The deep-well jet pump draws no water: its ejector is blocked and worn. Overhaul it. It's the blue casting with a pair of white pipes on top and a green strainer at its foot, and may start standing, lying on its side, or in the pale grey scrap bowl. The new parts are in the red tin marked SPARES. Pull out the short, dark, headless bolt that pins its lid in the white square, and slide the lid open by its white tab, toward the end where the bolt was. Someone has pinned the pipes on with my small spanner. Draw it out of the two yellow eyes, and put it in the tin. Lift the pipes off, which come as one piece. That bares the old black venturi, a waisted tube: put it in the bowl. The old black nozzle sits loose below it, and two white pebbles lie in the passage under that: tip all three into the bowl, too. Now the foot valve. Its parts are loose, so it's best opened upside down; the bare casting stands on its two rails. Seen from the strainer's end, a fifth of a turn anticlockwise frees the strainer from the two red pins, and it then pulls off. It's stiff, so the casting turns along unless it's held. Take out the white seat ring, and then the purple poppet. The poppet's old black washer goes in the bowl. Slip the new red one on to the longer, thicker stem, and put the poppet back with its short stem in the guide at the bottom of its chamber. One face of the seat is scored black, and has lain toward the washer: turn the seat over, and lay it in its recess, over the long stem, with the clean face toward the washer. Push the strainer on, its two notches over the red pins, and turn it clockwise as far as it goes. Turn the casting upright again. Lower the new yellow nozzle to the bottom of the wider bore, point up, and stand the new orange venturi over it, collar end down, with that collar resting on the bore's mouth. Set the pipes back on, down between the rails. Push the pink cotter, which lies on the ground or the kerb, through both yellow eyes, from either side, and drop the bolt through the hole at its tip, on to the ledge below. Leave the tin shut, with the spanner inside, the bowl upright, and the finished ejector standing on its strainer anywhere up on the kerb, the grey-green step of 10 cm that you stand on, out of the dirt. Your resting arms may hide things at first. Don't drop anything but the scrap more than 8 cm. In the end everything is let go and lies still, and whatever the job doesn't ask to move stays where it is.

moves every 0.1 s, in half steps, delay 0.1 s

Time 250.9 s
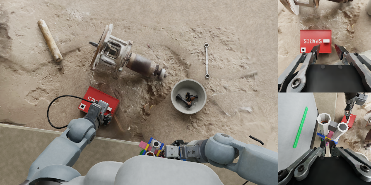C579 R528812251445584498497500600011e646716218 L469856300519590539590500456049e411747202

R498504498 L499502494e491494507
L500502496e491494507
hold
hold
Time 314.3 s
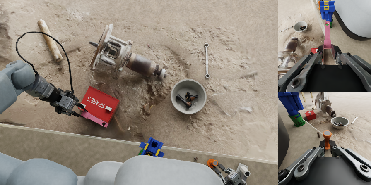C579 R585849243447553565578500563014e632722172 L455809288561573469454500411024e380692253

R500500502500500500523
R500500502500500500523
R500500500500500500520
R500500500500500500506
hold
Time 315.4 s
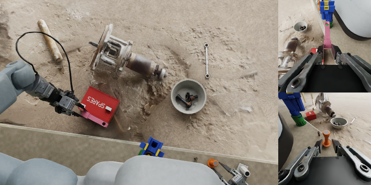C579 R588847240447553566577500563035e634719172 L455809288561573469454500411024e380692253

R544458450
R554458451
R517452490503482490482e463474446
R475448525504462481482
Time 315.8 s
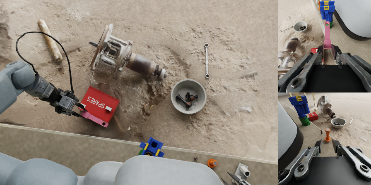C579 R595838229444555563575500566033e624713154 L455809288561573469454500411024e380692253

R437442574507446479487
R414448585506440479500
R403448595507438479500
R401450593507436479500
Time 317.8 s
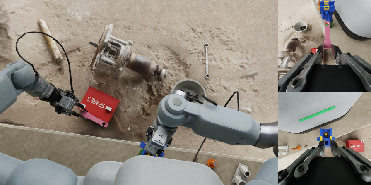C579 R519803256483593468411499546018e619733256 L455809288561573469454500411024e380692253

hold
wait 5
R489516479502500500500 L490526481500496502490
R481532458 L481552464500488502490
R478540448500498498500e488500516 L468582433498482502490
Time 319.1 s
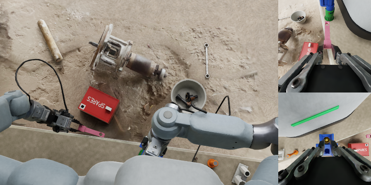C579 R516814249484594470411499546018e616734258 L448831275564574482471502404024e380696250

R502510498e500472532 L455606415497476504490
R505500505 L459590424496480502490e510554483
L464574434496484502490e509550479
L478540470498490502490
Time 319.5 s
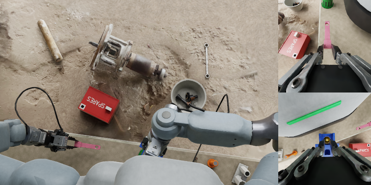C579 R516816249484594469411500546018e616731261 L441850261565575491487500401024e382704249

Re500486514 L490514487
Re500486514 L499500504
hold
hold
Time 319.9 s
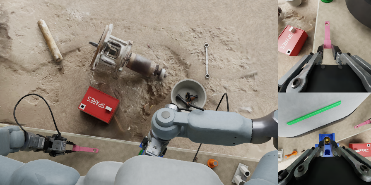C579 R516816249484594469411500546018e616729263 L439853258565576492489499401024e382708247

L500506502
L500512502
L500516502
L498510500
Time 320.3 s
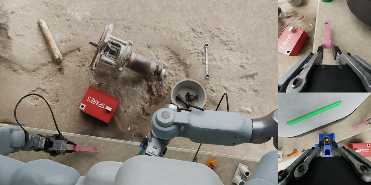C579 R516816248484594469411500546018e616729263 L439855258565576492489499401024e383709248

L498510500
L498512500
L500514500
L498510498
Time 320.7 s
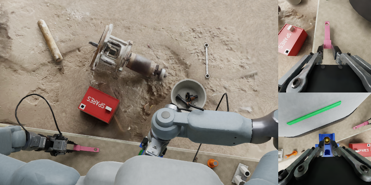C579 R516816248484594469411500546018e616729263 L439857258565576493489500401024e384711248

L498508498
L500508498
L500508498
L500508498
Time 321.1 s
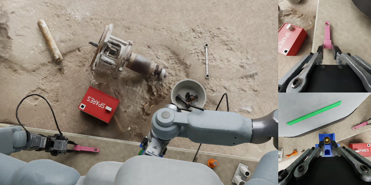C579 R516816248484594469411500546018e616729263 L439858258565576493489500401024e385713248

L498508498e501508490
L500508498e501508488
L498508498
L498510498
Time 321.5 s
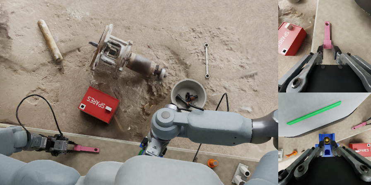C579 R516816248484594469411500546018e616729263 L439860258565576493489500401024e385714247

L500500500
hold
L500498500
hold
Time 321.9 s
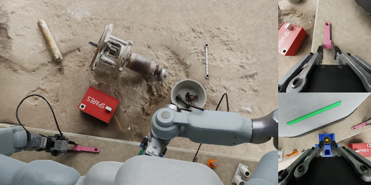C579 R516816248484594469411500546018e616729263 L439860258565576493489500401024e385714247

R500506500
R500512500
R500516500
R502516500e496486517
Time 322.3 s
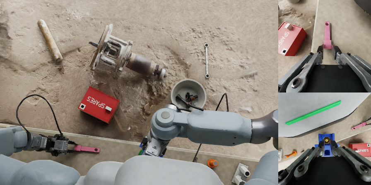C579 R515817248484594470411499546018e616729263 L440860258565576493489499401024e385714247

R502516500e496484519
R506516503
R504516501
R502516502
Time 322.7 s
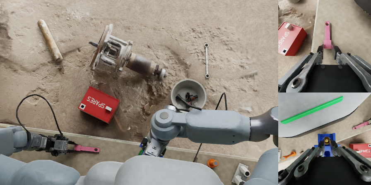C579 R515820248484594470411499546018e615728265 L439860258565576493489499401024e385714247

R502516500
R502516500e497494508
R502518500e497492510
R504514503
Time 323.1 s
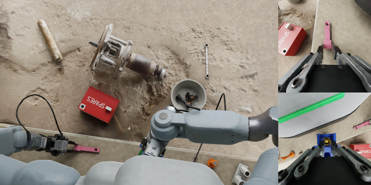C579 R515822248483594469411499546018e614728266 L439860258565576493489499401024e385714247

R504512501
R500500500
R500500500
hold
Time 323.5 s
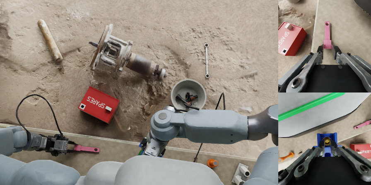C579 R515823248484594469411500546017e614728266 L439860258565576493489499401024e385714247

hold
R500500500500500500483 L500500500500500498516
R500500500500500500483 L500500500500500498516
R500500500500500500489 L500502500500500500515
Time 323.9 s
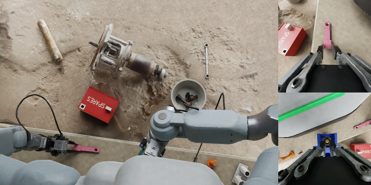C579 R515823248484594469411500546012e614728266 L439859258565575493489499401029e385714247

R500500500500500500489 L502502500500500500505
R500500500500500500489
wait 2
L486482500
L468464502
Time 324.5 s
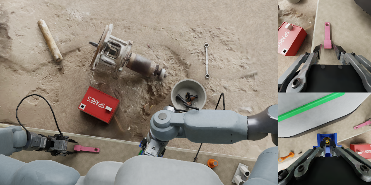C579 R515823248484594469411500546012e614728266 L439859258565575492489499401039e385713247

L454452506
L461452507
L480470504
L494490503
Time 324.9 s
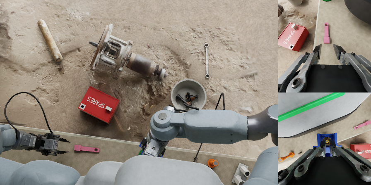C579 R515823248484594469411500546012e614728266 L431851259565576492489499401039e382706246

L506498501
L504498501
hold
hold
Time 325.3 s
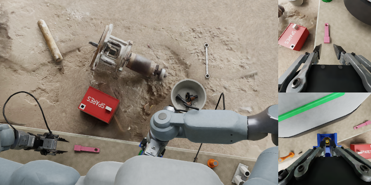C579 R515823248484594469411500546012e614728266 L431850259565575492489499401039e381705245

hold
R500486500
R500470500
R500460500
R500460502
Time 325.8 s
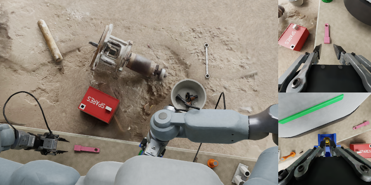C579 R515820248484594469411500546012e614726267 L431850259565575492489500401039e381705246

R500460502
R500460500e506470517
R500460500e505466522
R502460502
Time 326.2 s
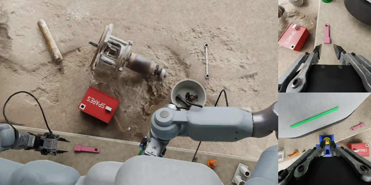C579 R515812248483594469412500547012e615723269 L431850259565575493489500401039e381705246

R502460500
R500460500
R522450501500498500490
R546440500500496502490e542436501
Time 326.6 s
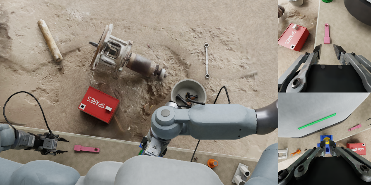C579 R516804248484594469411500546012e618718270 L431850259565575493489500401039e381705246

R585472500500492502490e572428475
R615508498502488500490
R608562493500490498490
R580596492500492498490
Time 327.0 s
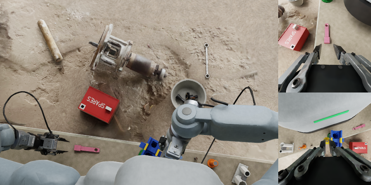C579 R530800248484594469409498541012e629707265 L431850259565575493489500401039e381705246

R571618491
R569622491498498496490
R559628491498498496490
R547632492498498498490e487552479
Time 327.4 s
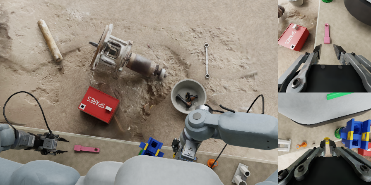C579 R545824248486594469407498536012e634711257 L431850259565575493489500401039e381705245

R527616493e480556486
R513596494
R502552500
R506520499
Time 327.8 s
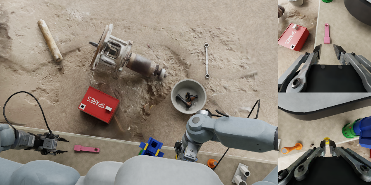C579 R549844247486594468406498535012e630719255 L431850259565575493489500401039e381705246

R504504500
hold
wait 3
R502508498
R502512498
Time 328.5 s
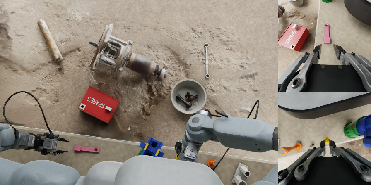C579 R550845247487594468407499536012e630720255 L431850259565575493489500401039e381705246

R502514498
R500510500
R500510500
R500514500
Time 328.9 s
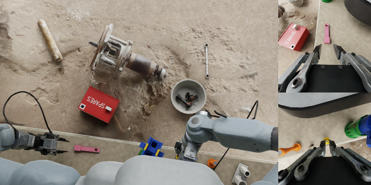C579 R550848247487594468407499536012e629721255 L431850259565575493489500401039e381705246

R502516498
R502510498
R502508498
R500508500
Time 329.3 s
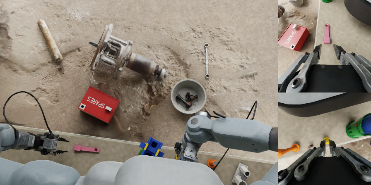C579 R550850247487594468407499536012e628722255 L431850259565575493489500401039e381705246

R500508500
R500508500
R500508500
R502510500
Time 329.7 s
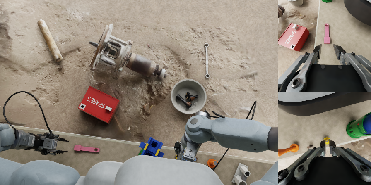C579 R550851247487594468407499536012e628723256 L431850259565575493489500401039e381705246

R500500500
hold
R500498500
hold
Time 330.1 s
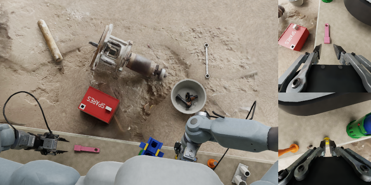C579 R550851247487594468406499535012e627723256 L431850259565575493489500401039e381705246

R500498500500500500517
R502500500500500500517
R502500500500500500515
R502500500500500500505
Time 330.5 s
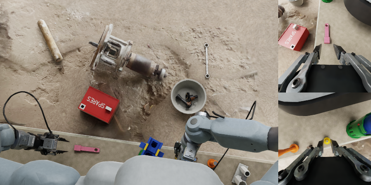C579 R550851247487594468407499536025e627723256 L431850259565575493489500401039e381705246

hold
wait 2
R503478508
R506456515
R488436532491502505528
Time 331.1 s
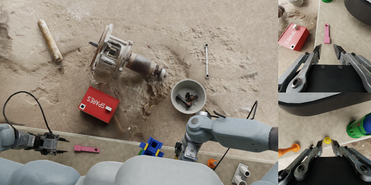C579 R551849247487594468407499536027e628722256 L431850259565575493489500401039e381705246

R467426544479504511528
R444436567468506516520
R431448575458508519506
R425458582456512518500
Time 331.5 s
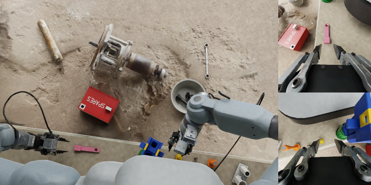C579 R544836252479586453407498537053e627718261 L431850259565575493489500401039e381705246

R429462581456512518500e406538556
R442472570463510515500e411534545
R456482556471510510500
R482494530484506504500
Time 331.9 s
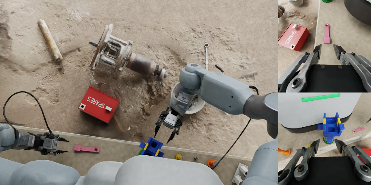C579 R528826265465562430410498543054e610724272 L431850259565575493489500401039e381705246

R496504515
hold
hold
hold
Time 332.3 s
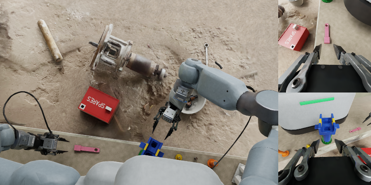C579 R526826268462557427411499546054e604727274 L431850259565575493489500401039e381705246

R488514481
R479530462
R473540445496500500500
R470540439
R478534454
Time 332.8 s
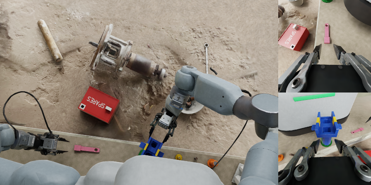C579 R523830263461556427411499546054e603730272 L431850259565575493489500401039e381705246

R486522467
R492510483
R497506490
R498502496500500500460
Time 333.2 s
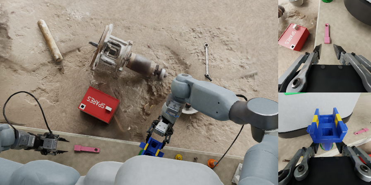C579 R519835256461556427411500546054e601733270 L431850259565575493489500401039e381705246

R500502498500500500460
R500502498500500500460
R500502498500500500467
R500500498500500500467
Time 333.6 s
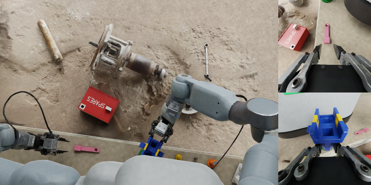C579 R519836256461556426411500546034e601733270 L431850259565575493489500401039e381705246

R500500498500500500467
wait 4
R500480500
R500460500
R514446529510508503490
R527440553521516506490
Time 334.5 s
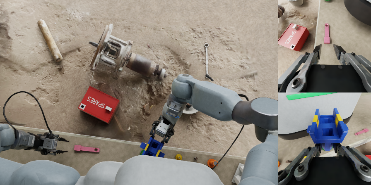C579 R520832256461557428412500548034e605730270 L431850259565575493489500401039e381705246

R546454579531524508490
R547464585535528510490
R551470588535530510490
R549470589537528510490
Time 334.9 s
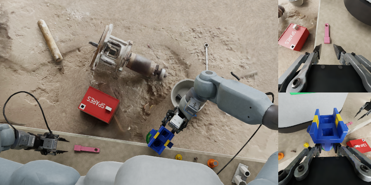C579 R531826271448569450422485561034e624720262 L431850259565575493489500401039e381705246

R549476591537528510490e567476423
R549482591537530510490e557484421
R551494588535532510490
R553502586535530510490
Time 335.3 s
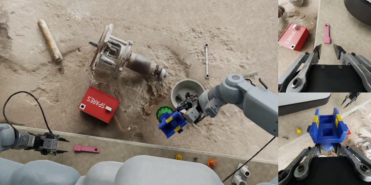C579 R542824290437575482437464569034e637715248 L431850259565575493489500401039e381705246

R553512586535528508490
R553520588535530508490
R555532586533530508490
R558542582533528506490
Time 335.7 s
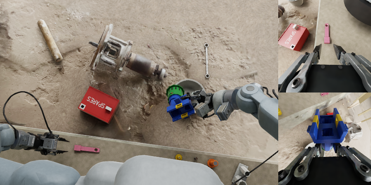C579 R552827305432573511452445568034e642715238 L431850259565575493489500401039e381705246

R558548580533528506490
R554548582531528506490
R556550582531528506490
R561550583531528506490e455568495
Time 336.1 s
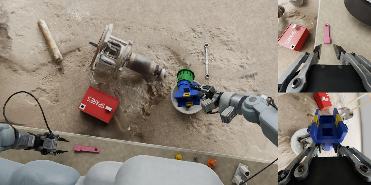C579 R564837323435562544469425559034e638723235 L431850259565575493489500401039e381705246

R557548574529526505490e451568498
R552542566525524505490
R527520543511502491490
R509502523501482476490
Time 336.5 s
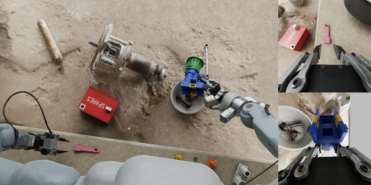C579 R572846334441551562478415549034e630734236 L431850259565575493489500401039e381705246

R495478525498468464490
R483472528497464458490
R481468528496468452490
R483470524497472446490
